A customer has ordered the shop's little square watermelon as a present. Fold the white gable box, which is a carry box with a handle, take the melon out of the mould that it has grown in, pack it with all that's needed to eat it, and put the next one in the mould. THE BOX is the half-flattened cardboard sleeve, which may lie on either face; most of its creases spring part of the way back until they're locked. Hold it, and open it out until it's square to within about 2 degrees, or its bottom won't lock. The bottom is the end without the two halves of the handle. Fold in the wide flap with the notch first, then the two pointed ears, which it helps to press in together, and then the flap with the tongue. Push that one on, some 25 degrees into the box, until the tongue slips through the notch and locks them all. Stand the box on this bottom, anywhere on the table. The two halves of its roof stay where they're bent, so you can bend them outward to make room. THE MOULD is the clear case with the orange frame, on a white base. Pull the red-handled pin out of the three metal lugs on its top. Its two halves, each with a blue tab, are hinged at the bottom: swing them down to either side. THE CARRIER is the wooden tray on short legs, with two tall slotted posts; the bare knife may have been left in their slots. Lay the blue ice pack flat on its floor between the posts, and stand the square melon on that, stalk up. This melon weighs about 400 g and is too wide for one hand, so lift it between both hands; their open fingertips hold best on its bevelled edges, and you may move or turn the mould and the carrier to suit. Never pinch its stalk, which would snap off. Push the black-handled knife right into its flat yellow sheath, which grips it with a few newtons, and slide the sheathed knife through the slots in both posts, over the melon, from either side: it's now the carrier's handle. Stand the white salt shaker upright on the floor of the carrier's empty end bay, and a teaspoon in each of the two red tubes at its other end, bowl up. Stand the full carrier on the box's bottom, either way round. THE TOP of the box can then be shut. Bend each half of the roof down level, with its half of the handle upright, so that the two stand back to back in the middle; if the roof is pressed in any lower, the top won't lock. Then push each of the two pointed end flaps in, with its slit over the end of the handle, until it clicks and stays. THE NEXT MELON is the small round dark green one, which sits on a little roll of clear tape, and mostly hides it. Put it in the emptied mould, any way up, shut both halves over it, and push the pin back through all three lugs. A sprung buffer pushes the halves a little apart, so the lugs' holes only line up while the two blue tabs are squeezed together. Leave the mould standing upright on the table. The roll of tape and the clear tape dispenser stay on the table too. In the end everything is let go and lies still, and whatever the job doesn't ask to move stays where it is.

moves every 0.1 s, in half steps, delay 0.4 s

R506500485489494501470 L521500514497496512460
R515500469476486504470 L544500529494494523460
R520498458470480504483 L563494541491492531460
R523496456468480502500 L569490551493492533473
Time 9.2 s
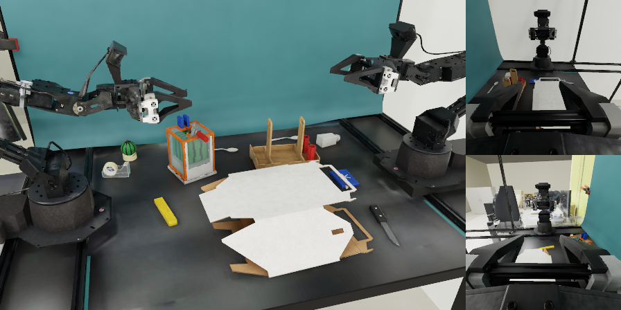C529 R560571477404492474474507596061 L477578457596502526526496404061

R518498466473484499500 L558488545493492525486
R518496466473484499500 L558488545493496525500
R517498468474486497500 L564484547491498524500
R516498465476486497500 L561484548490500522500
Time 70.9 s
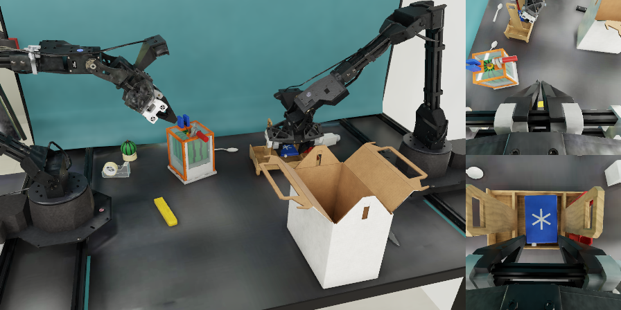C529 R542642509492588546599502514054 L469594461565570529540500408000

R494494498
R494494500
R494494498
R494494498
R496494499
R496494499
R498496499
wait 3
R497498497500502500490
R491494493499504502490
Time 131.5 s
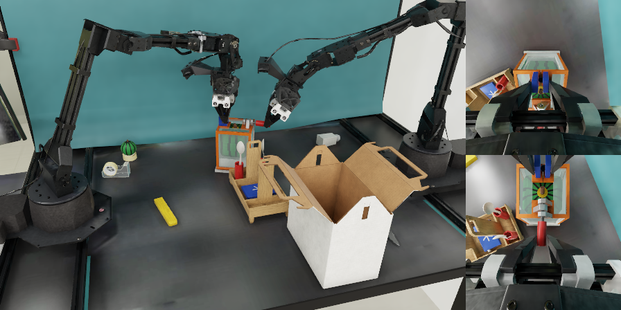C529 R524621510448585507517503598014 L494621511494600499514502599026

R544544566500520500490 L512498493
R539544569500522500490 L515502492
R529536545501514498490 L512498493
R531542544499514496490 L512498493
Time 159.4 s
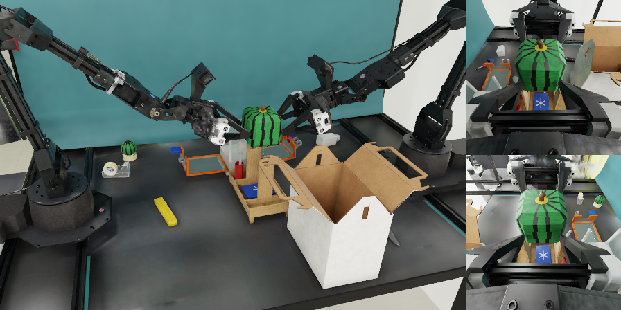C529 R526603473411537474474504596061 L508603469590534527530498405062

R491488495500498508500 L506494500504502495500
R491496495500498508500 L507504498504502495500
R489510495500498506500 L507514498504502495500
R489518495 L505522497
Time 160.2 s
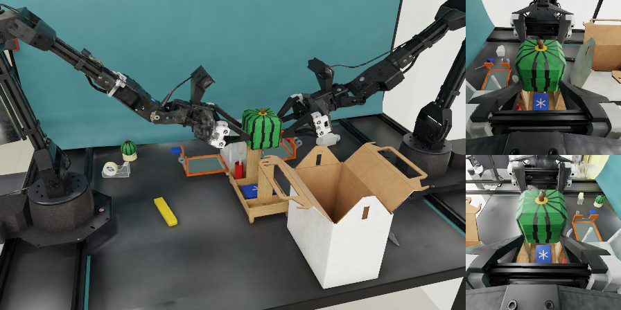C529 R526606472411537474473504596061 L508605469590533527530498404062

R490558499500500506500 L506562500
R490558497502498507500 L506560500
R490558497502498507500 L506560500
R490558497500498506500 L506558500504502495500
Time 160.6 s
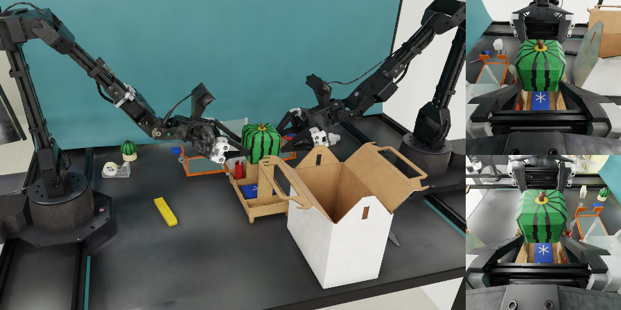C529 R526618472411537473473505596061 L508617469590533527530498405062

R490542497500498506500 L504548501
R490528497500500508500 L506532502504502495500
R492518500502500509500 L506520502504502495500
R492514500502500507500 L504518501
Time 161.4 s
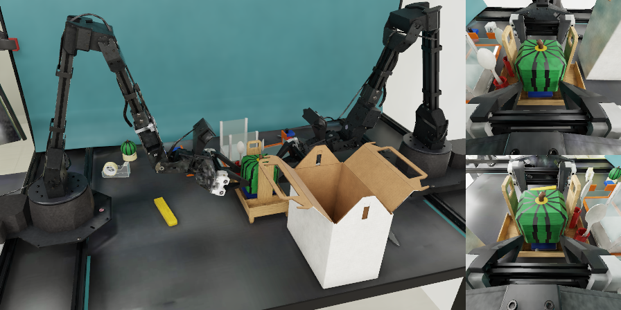C529 R526637472411536474473504596061 L508636468591533527529498404062

R530492511 L473498492
R546484515 L461496491
R535452510504500501464 L441490490495500505500
R520432503506500502464 L422488490490498507500
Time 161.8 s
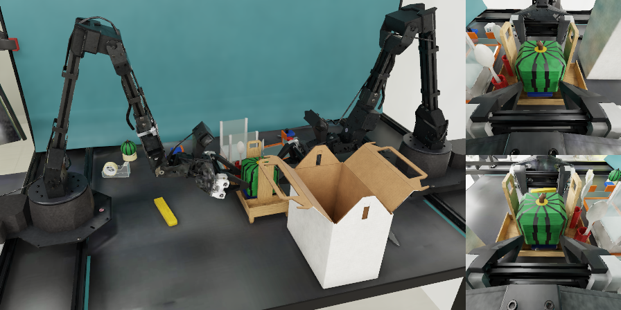C529 R526637472410534473472504596061 L508637468591530527529498404062

R509428496506498502478 L416492495487494509500
R503430490506498500500 L411500500485490510500
R498426485505498497500 L408506501482488512500
R490418483505498497500 L406508503480486513500
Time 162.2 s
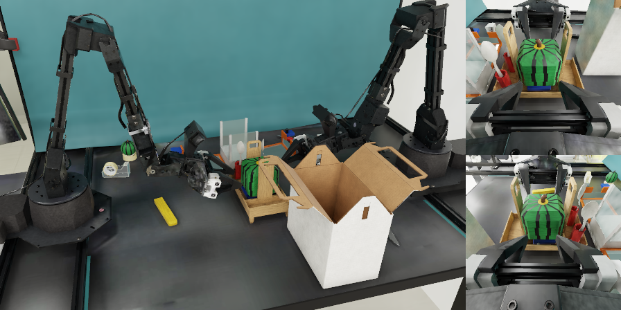C529 R531630473410534473473503596029 L501635466591532526528497404061

R489436487 L427510502485490510500
R486444484505500491500 L426510506483486510500
R483446481508500479500 L416512512480480511500
R483448479508498479500 L418512512480480511500
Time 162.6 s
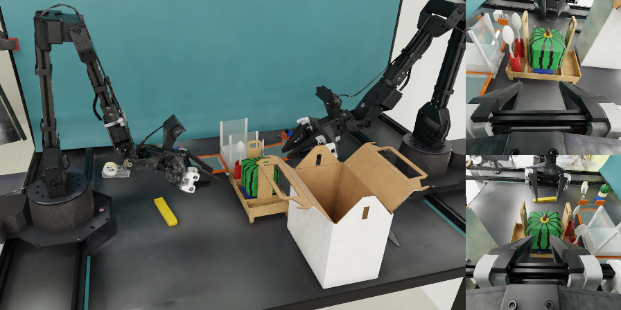C529 R531618471411537474472500596026 L487634466588539528534489407061

R481466478508500473500 L417514516478476511500
R481482480510500465500 L413514521474470509500
R485488486507500475500 L436514515481478507500
R486496484508500473500 L441516519483476510500
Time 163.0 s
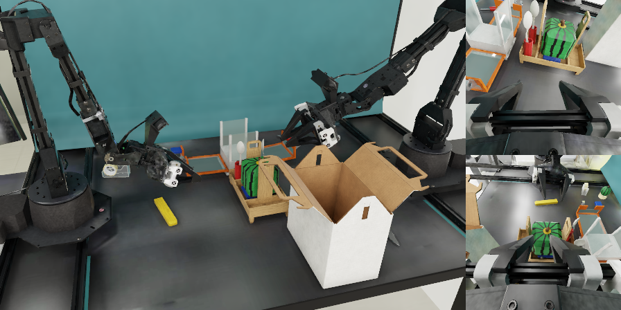C529 R529610469415547475472500596026 L475634468583545532544481412061

R482498482510500465500 L436516521479472509500
R481498480511500460500 L426516533476462510500
R479496479512500458500 L421518536478460512500
R481498480512500458500 L424516533480460513500
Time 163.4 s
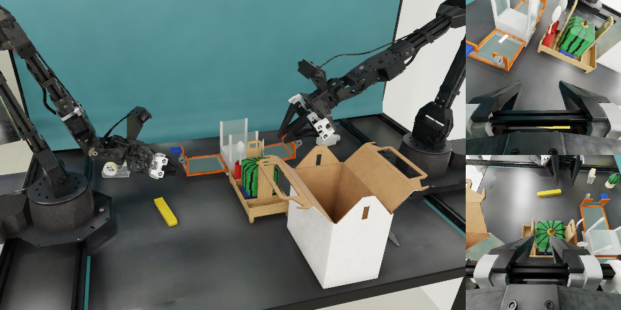C529 R527608466425562478473501596026 L465634471577551538557472423061

R481498480510500457500 L426516535483458516500
R483500481510500457500 L428516534485458517500
R484502483510500457500 L430514534483460516500
R489500489508498473500 L455508527489472509500
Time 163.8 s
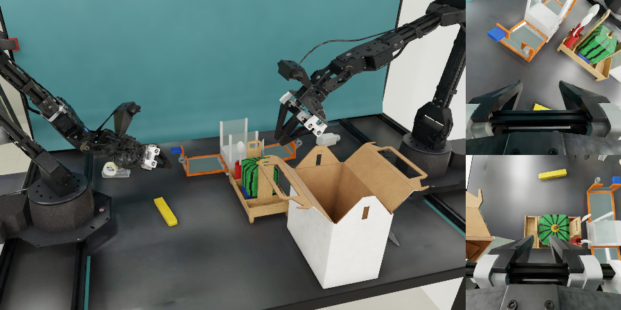C529 R524609462444581483474502597026 L453634478565558548574464443061

R491514493507498481500 L459504526491474510500
R490522497506498487500 L462504525490476512500
R492528498505498489500 L461502527490474512500
R492514498504498495500 L472504519493482509500
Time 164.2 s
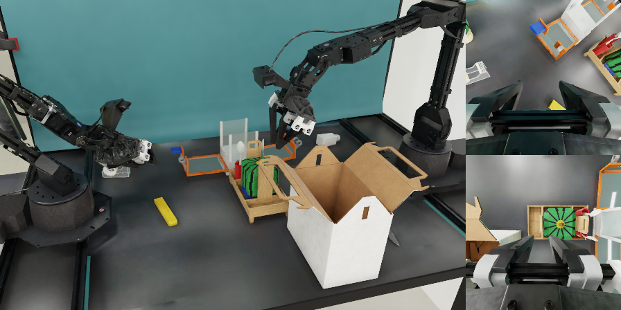C529 R523611459466593488476503597026 L442636482548567556587467464061

R494502500 L479504517496484507500
R494492500 L480504519496484507500
R494492500 L481504517495486509500
R492492500 L481506515497488512500
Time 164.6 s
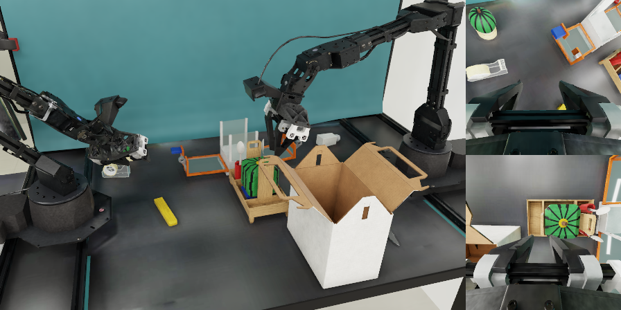C529 R522616459474596491476503597026 L437636485539572558592470475061

R492492500 L483506516497490512500
R496496501 L483508516497490512500
R498496501 L484508514497492512500
L491506510499496510500
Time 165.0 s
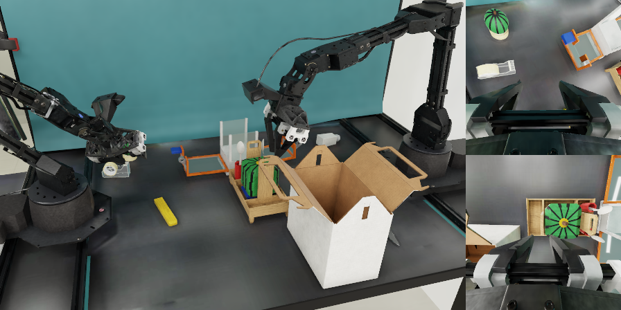C529 R522616459474596491476503597026 L433636487531574559595471486061

L495506505498500506500
L498506501
L498506501
L495506503
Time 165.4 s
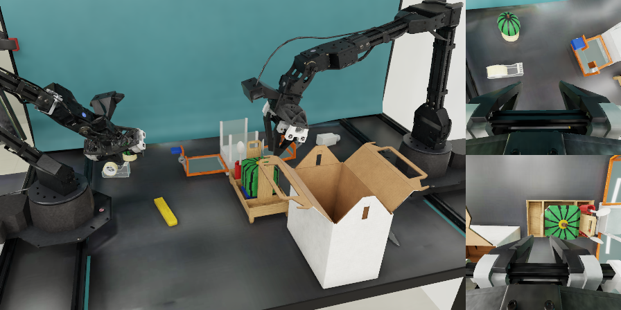C529 R522616459474596491475502597026 L431636489525576561596475492061

L495506503
L495504503
hold
hold
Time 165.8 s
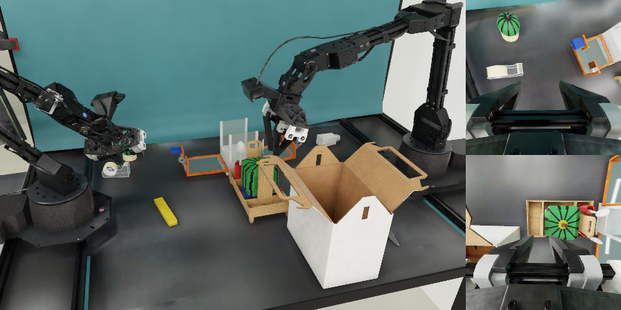C529 R521616459474596491475502597026 L431636489525576560596475491061

L485500523495486509500
L471502544491472516500
L464504563490462520500
L467504572490462522500
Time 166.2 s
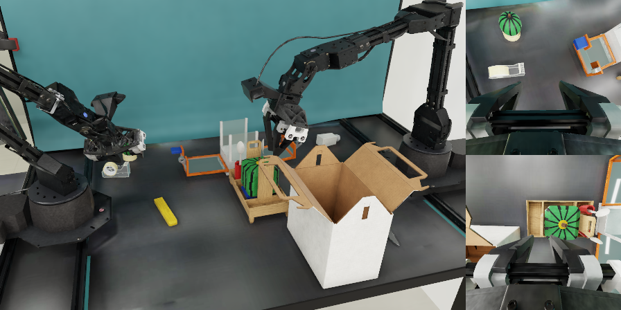C529 R521616459474596491475502597026 L430636489524576560597476491061

L476504572493468519500
L482504565496474515500
L485502554497478512500
L489498545500482508500
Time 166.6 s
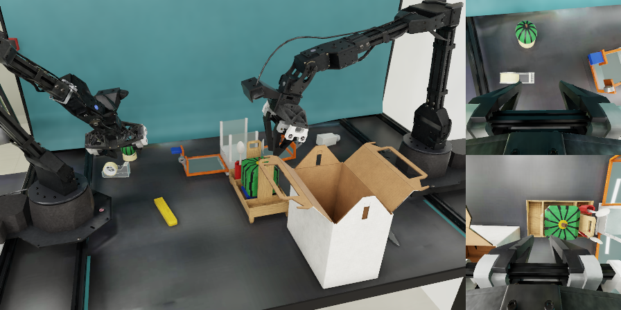C529 R521616459474596491475502597026 L426637498504582558599488510061

L491496531501488504500
L493496525501490504500
L492496521501490502500
L495496519503490503500
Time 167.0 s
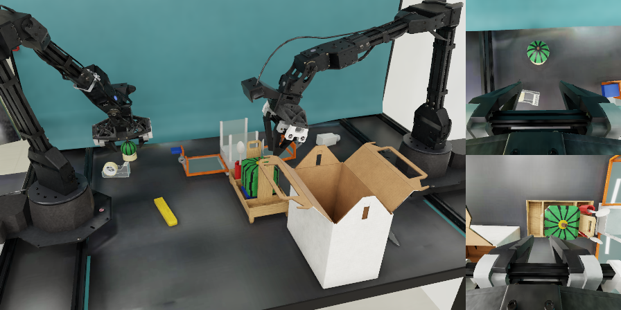C529 R521616459474596491475502597026 L424638507491583555597496522061

L495496517503492503500
L495496517501492502500
L496494515501492502500
L494494515501492502500
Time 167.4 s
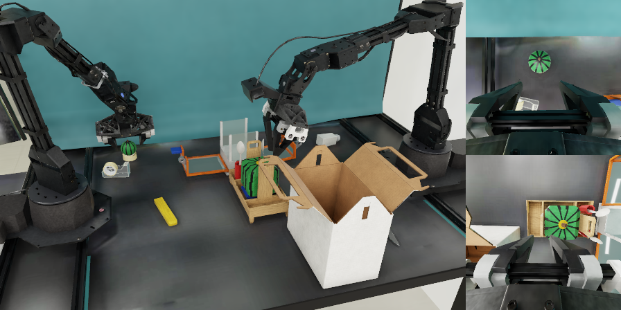C529 R521616459474596491475502597026 L423638512485583554596499528061

L495494509
L496494505
L496494501
L496494499
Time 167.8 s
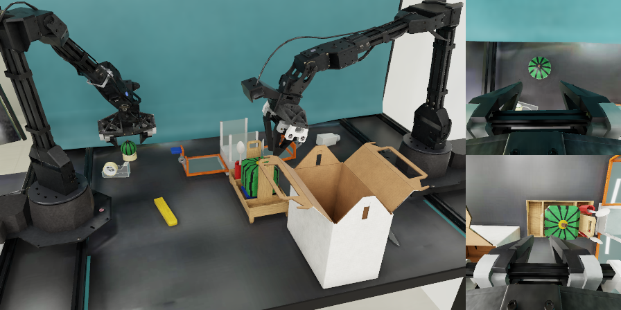C529 R521616459474596491475502597026 L422639515481583553595502531061

L496494499
L496494499
L498492499
L498494499
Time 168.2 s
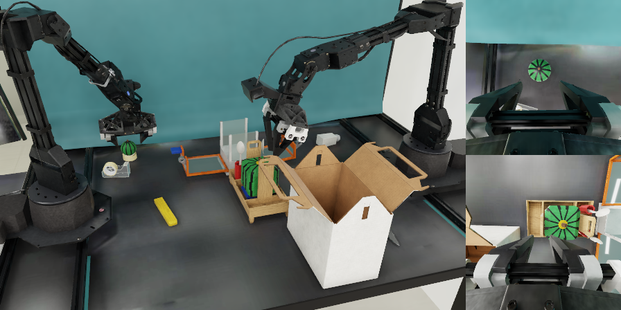C529 R521616459474596491475502597026 L422639516481583553595502532061

hold
hold
hold
hold
hold
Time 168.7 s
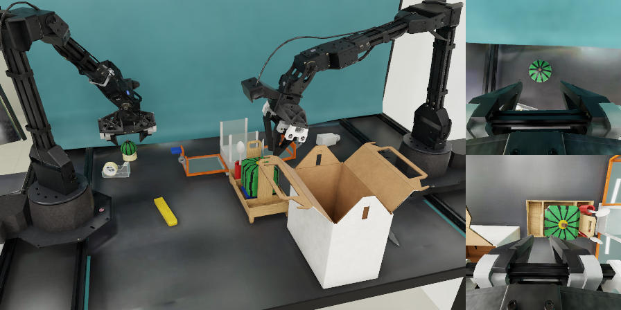C529 R521616459474596491475502597026 L422638516480582553594501533061

R496514499 L496518507
R490530497 L493534519
R490546497 L489544524
R494554498502500494500 L488544528
R496552501502500494500 L492540527
R496550501 L496536528
R499534502 L500522521
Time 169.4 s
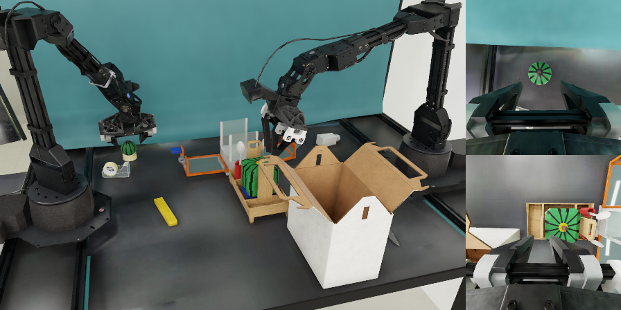C529 R520618458472596490475502597026 L421641518480582554594500534061

R502520501 L499510512
R504514501 L500502508
R503510503 L502500507
R503510503501502496474 L500500506502500499472
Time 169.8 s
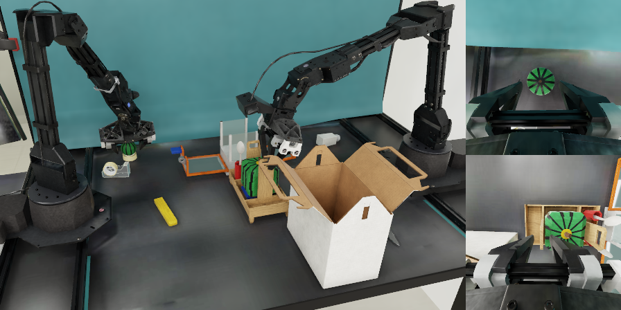C529 R518625458473596491475502597026 L420648521480582553594501533061

R504510501501500496474 L501500504502500499472
R506510502501500496488 L499500502500500500484
R503508503 L499500502500500500490
R504504501 L499500502500500500490
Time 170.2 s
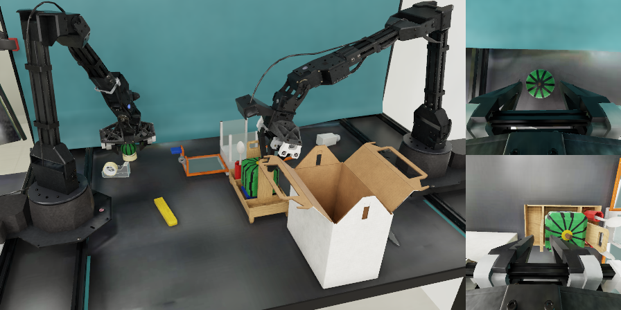C529 R518626458474596491475502597012 L420649522481582554594501533049

R504506501 L499500502500500500490
R503492503500498500496 L502472501
R502476501499494502496 L502446499
R505478504499486502496 L521426500505500497490
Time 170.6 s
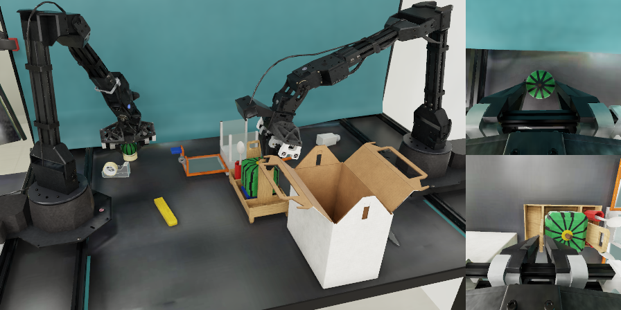C529 R519626458474596491475502597005 L420649522481582554594500533044

R505478504499480502495 L540424497507500496490
R506478502499478504495 L555426495510502494490
R504480501498484506495 L549446497507504496490
R506480500496484505495 L549450495505504495490
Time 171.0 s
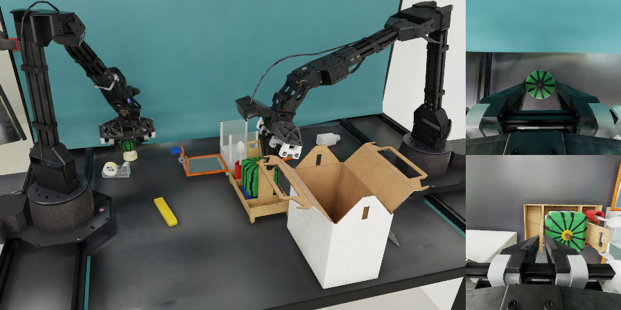C529 R519626458476597491471502596005 L419642522480582553594502533044

R506478502498482506495 L555446495506502493490
R505478504498480506495 L566436494507504491490
R503480503499484504495 L557448497506506493490
R503478505498484506495 L557454495502504494490
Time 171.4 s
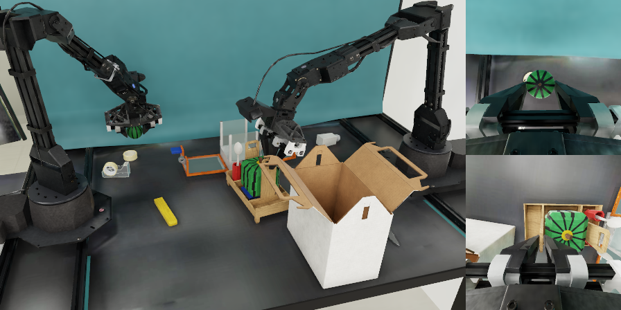C529 R520626458478597488461502592005 L426634522482581556595499532044

R505480505498482506495 L568456494498502493490
R505480504496480505495 L579450493496502493490
R503478503496484505495 L562462495497502495490
R503480505499484504495 L566474494493502496490
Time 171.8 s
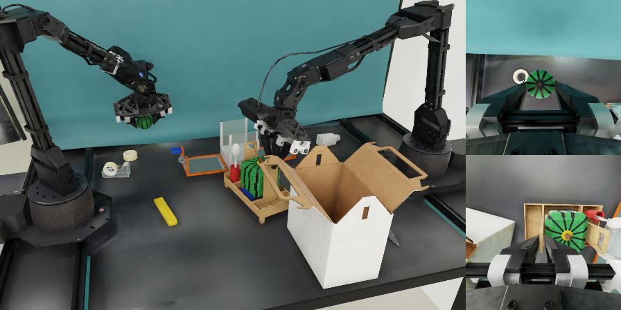C529 R521626458479597485451503587005 L435626521485580558595495532044

R505480505499482504495 L577480493488502497490
R505478504498480506495 L590478490485502496490
R503480503496486505495 L571482491488502497490
R501478504496484505495 L571488491487500496490
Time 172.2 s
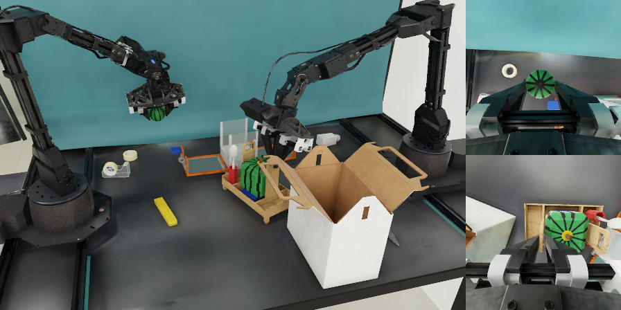C529 R523626459482597482440503580005 L446619520487582555594493533044

R503478505498482506495 L577492493480500497490
R505480505498480506495 L588492489478502498490
R503480503498484506495 L570494488484502498490
R501480504496484505495 L572494489483502495490
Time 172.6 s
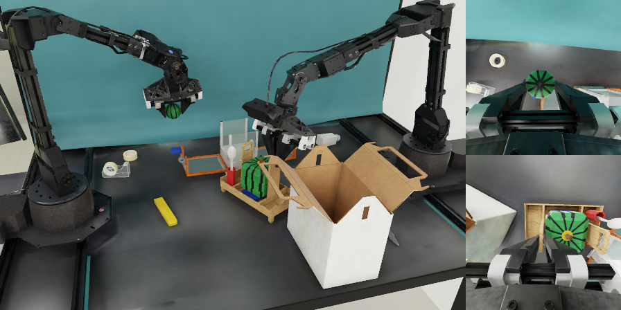C529 R524626459484597480431504572005 L458617519487587547594495535044

R503478505496482505495 L580492489479502494490
R503478505496480505495 L589490488475502493490
R501478502496486505495 L570490488483502495490
R499478504496486505495 L572490487481504493490
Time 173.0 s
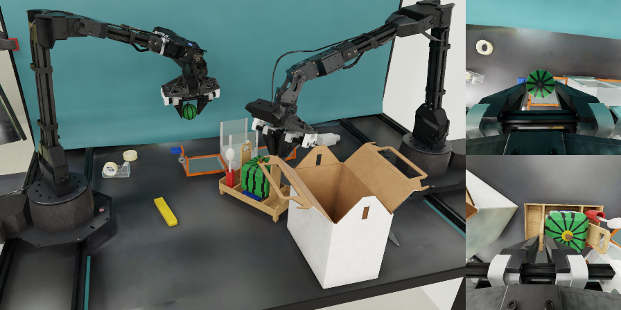C529 R525626460486597478424503565005 L469617517487592536593499536044

R501478504496482505495 L579490487477506492490
R501478504498478506495 L591488486476506489490
R498478499496486505495 L564488487484506491490
R498478501496484505495 L566494485484508489490
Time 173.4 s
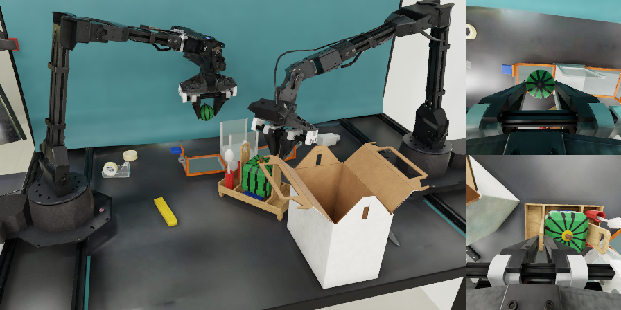C529 R526626461489597476417504555005 L482618516489597521593502537044

R498480501496478505495 L574500488480510488490
R496478501496480505495 L568502486482508489490
R493480504496478505495 L545514488490506491490
R490482506496474505495 L527522491498504493490
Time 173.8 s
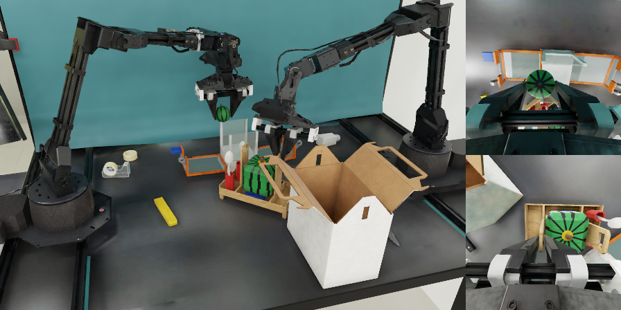C529 R527626462492597475411504544005 L493619515494599508594503534044

R491482504496480505495 L516518494501504496490
R492482506497478503495 L510506493
R494484507497472503495 L507498490
R493484509496468505495 L508494488
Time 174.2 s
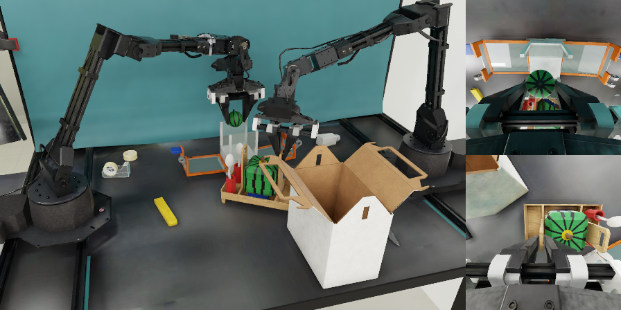C529 R529625463496596474404504529005 L501623514498600499595502532044

R493484510497466503495 L507494490
R491482510497466503495 L507494490
R491484510497466503495 L507492490
R491484510497466503495 L504494493
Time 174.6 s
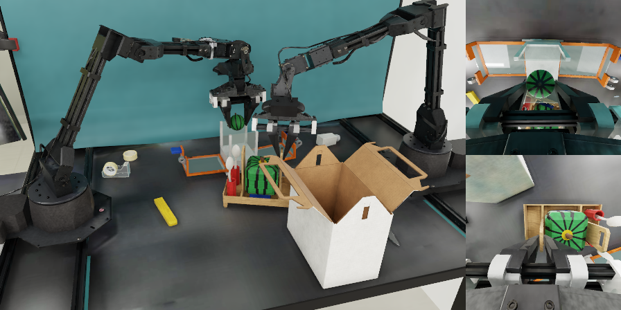C529 R529625465500596473401504515005 L501625515498600500595502532044

R490486512497466503495 L502492494
R490492506497476503495 L501490498
R491498502497486503495 L500488500
R492502500497492503495 L500490500
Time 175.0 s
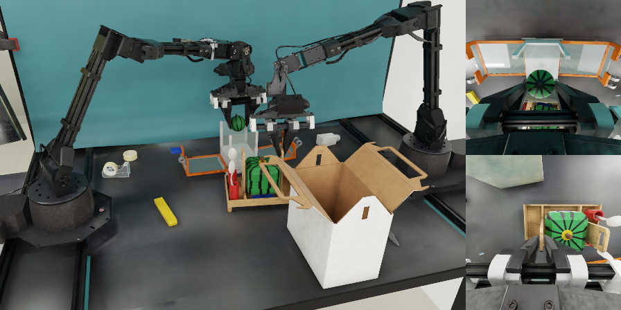C529 R530625467507596474401504489005 L502625513498600499595502531044

R494500498 L500494500
R495496496
R495496496
R495494496
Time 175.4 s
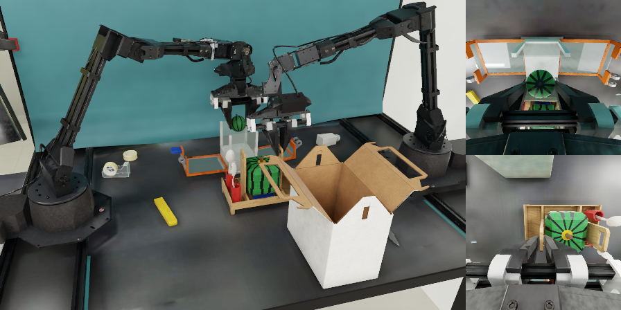C529 R529626469510596474403504478005 L502625513498600500595502530044

R495496495
R495496496
R496496499
R497496497
R498496499
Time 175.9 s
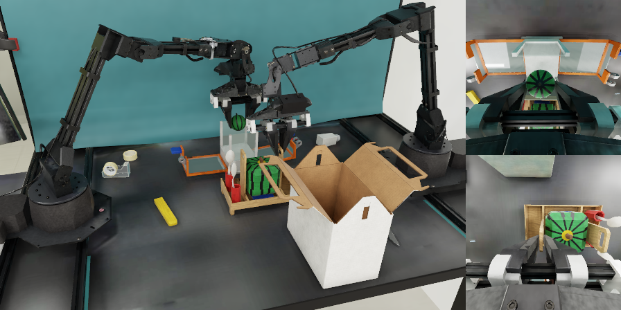C529 R529626469510596474403504477005 L502624513499600500595501530044

R498496499
R498496499
hold
hold
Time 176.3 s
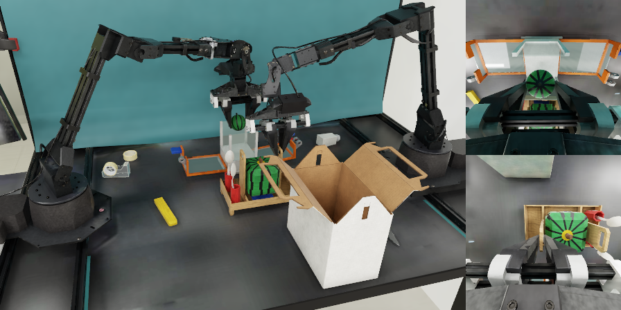C529 R529626469509596473403503477005 L502624513499600500595501530044

R500496500502500501521 L502516501
R501496498500500500521 L501534502
R502474509500500500515 L502554501
R503452518 L502568499
R525440530497504503500 L501574498
R545440538493510504500 L499570498
R561446542490514506500 L497566495
R546472529493510502500 L497550495
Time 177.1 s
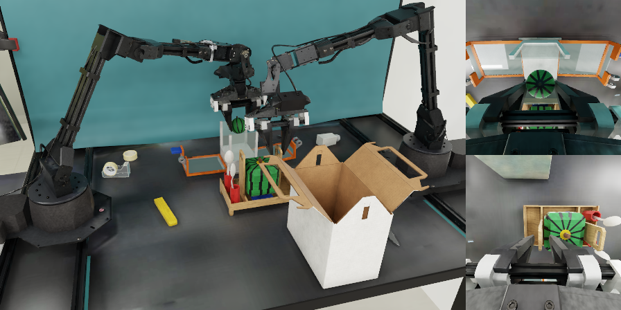C529 R528622469509596472403502476024 L503629514500600501595499530044

R550480529493512504500 L499546498
R560480529488516505500 L496546499496500505490
R569474536487520509500 L497548497495500505490
R569476544484526512475 L497540497
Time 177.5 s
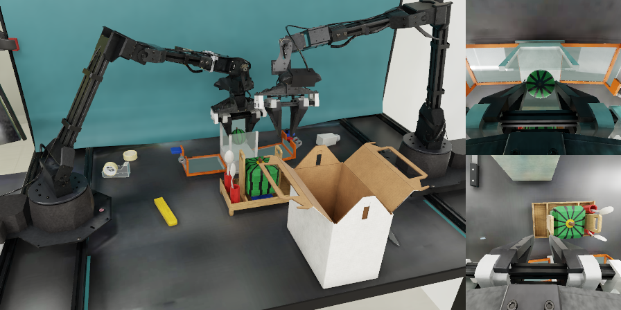C529 R534612475503594467402497483024 L503637513500600501595499530044

R568482546483530516475 L496528499
R559492548481536517488 L497522497497500503514
R549498547479536517500 L497522495497500503513
R539504546479538515500 L497494497497500503509
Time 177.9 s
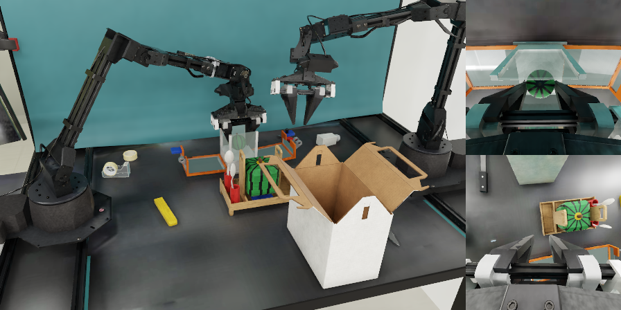C529 R544606480493591460401489493011 L503641513500600500595500530044

R531508544479538515500 L497466497
R525512536484534514500 L498436499500500500500
R520514531487530511500 L501414502505502497500
R517516528487526509500 L503400505505502495500
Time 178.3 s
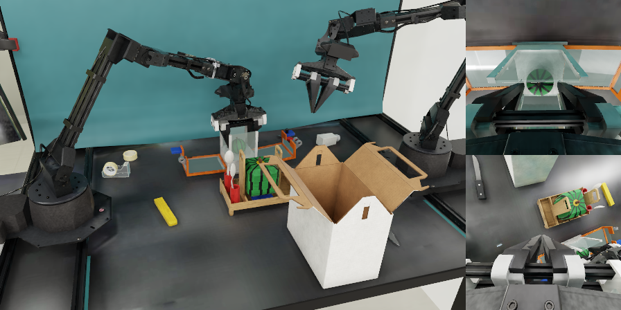C529 R552602489471584454404476516000 L502642513499600500595501530056

R512516518491518504500 L505428505505502497500
R514516525490524507500 L493442504516510496500
R519516530489530511500 L481448503528520497500
R523518544487538515500 L473456499535526495460
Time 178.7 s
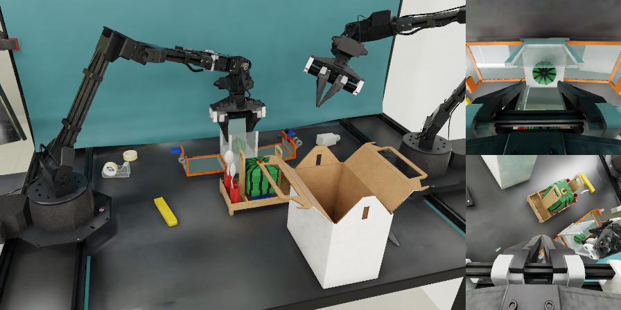C529 R555601495454576454412467534000 L501631512497600499596503529056

R523516544487540517500 L472472496536530498460
R523516544489542518500 L470482496536532498460
R523516544491542518500 L469486498534532497478
R523518544491542516500 L471486498534534497495
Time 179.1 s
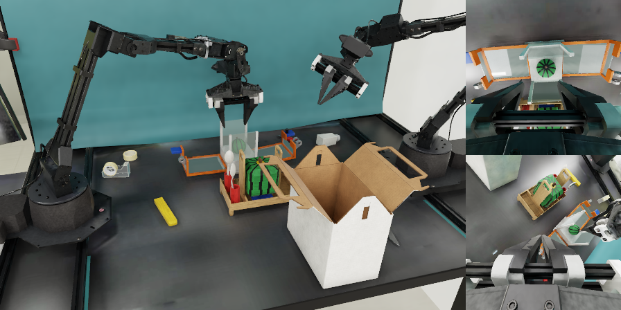C529 R557600501440569460422461549000 L498622513500599512598498521041

R522520548491542516500 L469490498532534498500
R519532551486542513500 L472492496532534498500
R517546557481544509500 L474492495532536498500
R506566554473536499500 L474496497529534500500
